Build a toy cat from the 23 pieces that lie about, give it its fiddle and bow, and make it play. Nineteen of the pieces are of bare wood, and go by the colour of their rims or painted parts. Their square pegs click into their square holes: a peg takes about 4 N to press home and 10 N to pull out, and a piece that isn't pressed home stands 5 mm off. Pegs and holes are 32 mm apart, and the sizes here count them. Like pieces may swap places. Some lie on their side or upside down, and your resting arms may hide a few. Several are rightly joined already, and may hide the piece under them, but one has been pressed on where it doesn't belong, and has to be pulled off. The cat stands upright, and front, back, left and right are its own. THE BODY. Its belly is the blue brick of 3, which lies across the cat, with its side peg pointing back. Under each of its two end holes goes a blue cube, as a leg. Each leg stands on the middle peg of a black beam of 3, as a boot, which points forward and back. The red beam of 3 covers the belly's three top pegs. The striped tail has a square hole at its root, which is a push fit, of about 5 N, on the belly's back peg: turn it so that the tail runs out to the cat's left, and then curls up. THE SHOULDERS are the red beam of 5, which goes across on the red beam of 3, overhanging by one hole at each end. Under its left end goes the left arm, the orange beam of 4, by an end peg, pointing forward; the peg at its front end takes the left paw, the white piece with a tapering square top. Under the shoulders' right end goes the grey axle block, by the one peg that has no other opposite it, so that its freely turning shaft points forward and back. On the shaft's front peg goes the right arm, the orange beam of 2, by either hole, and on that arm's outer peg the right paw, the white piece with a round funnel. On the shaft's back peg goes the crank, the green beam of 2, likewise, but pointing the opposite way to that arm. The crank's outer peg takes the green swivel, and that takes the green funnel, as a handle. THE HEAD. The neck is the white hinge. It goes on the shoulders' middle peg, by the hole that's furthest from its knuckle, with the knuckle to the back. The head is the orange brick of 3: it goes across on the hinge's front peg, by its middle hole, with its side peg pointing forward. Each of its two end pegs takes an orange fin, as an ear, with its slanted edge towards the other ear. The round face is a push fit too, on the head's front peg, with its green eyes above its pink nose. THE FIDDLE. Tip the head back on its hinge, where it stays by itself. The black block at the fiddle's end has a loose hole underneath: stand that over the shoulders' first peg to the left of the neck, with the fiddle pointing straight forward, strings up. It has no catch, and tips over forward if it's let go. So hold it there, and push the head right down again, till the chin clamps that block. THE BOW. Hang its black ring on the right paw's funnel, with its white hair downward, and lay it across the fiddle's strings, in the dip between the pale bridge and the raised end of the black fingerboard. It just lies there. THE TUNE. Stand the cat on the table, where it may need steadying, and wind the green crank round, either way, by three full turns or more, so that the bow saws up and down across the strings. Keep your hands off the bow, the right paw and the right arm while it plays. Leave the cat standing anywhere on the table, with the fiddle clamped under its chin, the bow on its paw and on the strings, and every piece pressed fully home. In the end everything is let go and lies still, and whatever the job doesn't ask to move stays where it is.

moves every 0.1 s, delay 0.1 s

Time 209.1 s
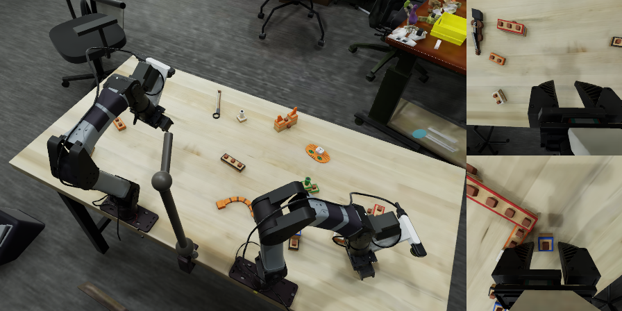C551 R591762362529596501517496402056 L438719464512591539587510451051

hold
hold
hold
R500500500500500500460
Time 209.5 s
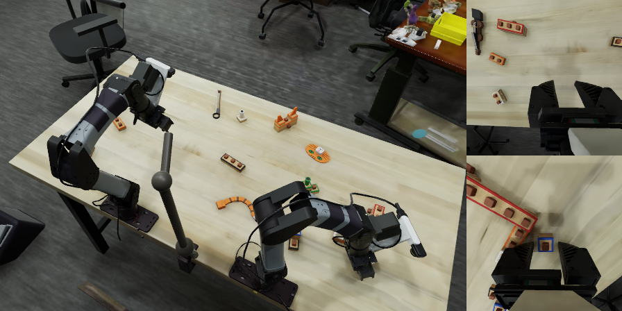C551 R591762362529596501517496402056 L438719464512591539587510451051

R500500500500500500460
R500500500500500500462
R500500500500500500470
R500500500500500500470
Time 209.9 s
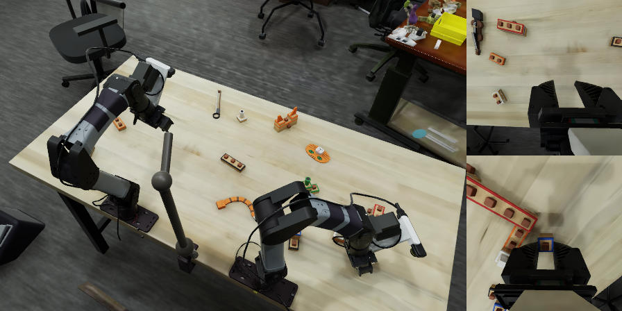C551 R591762362529596501517496402031 L438719464512591539587510451051

R500500500500500500470
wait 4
R500489500
R500478500
R500456500
R501435501
R495427515499490500490
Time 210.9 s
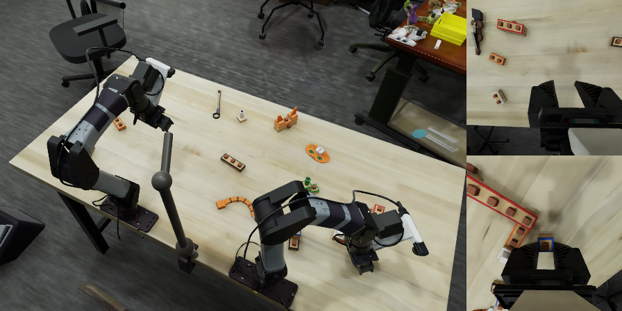C551 R591757362527596501517496402031 L438719464512591539587510451051

R483433528496480504490
R468460547493467508490
R458482559491459511490
R450499560490455511490
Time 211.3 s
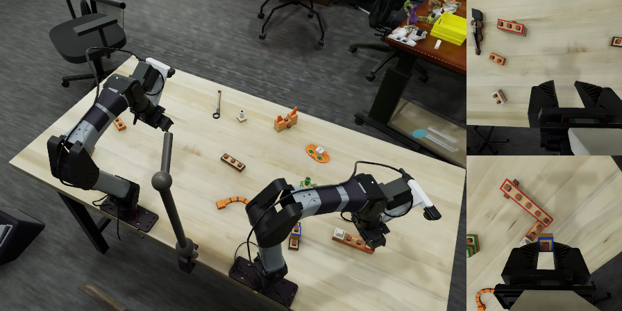C551 R589737376528596506542493409031 L438719464512591539587510451051

R448502557491454510490
R446499553493454507490
R445495552496454506490
R440495550498453505490
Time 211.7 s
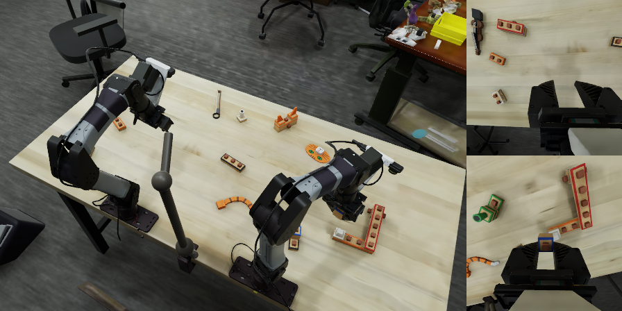C551 R573739393517598508580491440031 L438719464512591539587510451051

R436495548499453506490
R431496546500453506490
R429495545502453507490
R426496545503453507490
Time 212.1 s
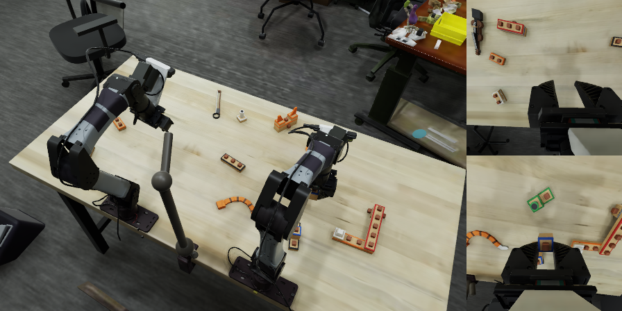C551 R557739407509599512598493479031 L438719464512591539587510451051

R424495545504452507490
R423494547506453506490
R423494549507455506490
R424494552508458506490
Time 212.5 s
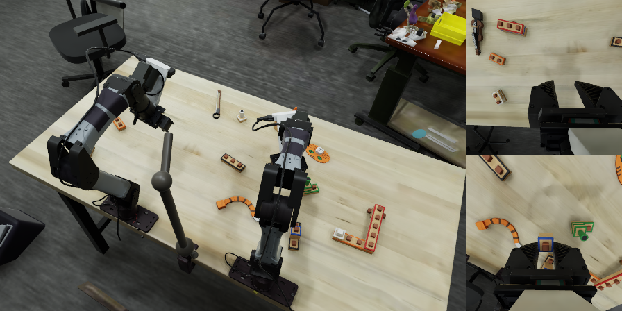C551 R535740420498599515596498528031 L438719464512591539587510451051

R426493555509460506490
R430494556509465506490
R433494555509469505490
R442497550508475505490
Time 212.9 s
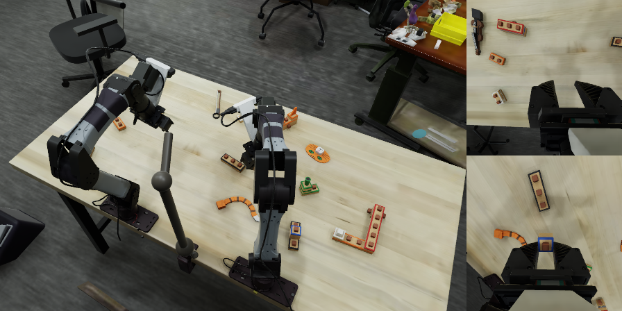C551 R513741440488597519576497565031 L438719464512591539587510451051

R448501543506479504490
R465509528504486504490
R477516517502491504490
R486516507501494504490
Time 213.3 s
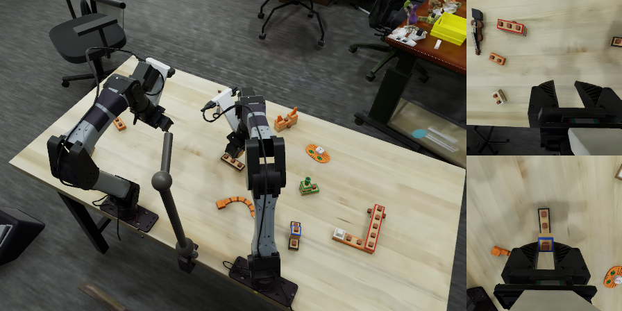C551 R503744451484596521566494575030 L438719464512591539587510451051

R489516505501496504490
R489515502500496503490
R489513501500496503490
R490508500500496503490
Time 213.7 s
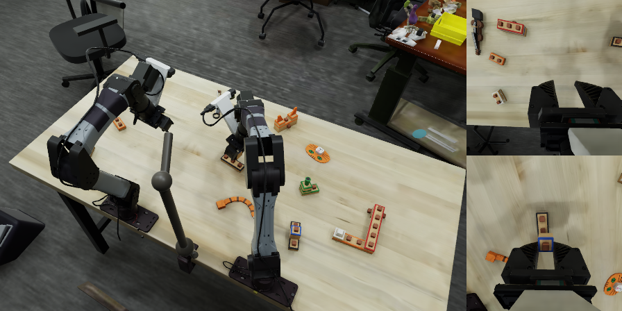C551 R502749453484596522565493576030 L438719464512591539587510451051

R490505499499496503490
R490503498499496503490
R490502497499497503490
R490501497499497503490
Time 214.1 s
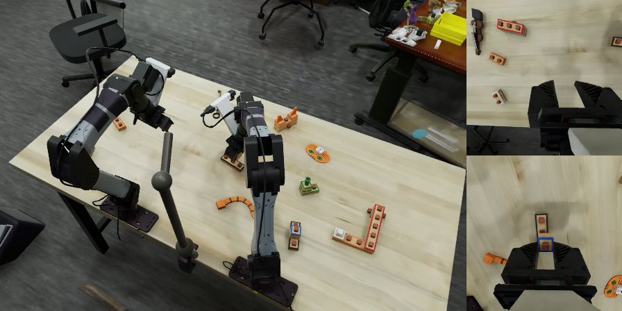C551 R502750453484596523565493576030 L438719464512591539587510451051

R490501497499497503490
R490501496499497503490
R490501496499497503490
R490501496498497503490
